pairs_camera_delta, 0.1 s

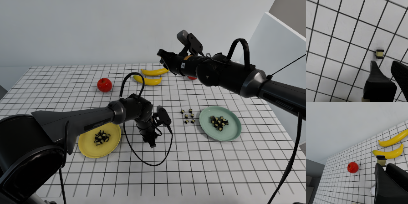R 41 -153 511, -47 -37 80, 73 33 59, 12. L -10 143 581, 16 58 80, 34 73 -59, 30. Camera 583, -3 -63 -78

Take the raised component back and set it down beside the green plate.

R: position x=+28 y=+70 z=+60 rotation rx=-18.9 ry=+10.2 rz=-2.4 grip=-12 | L: position x=+0 y=+0 z=+0 grip=+1
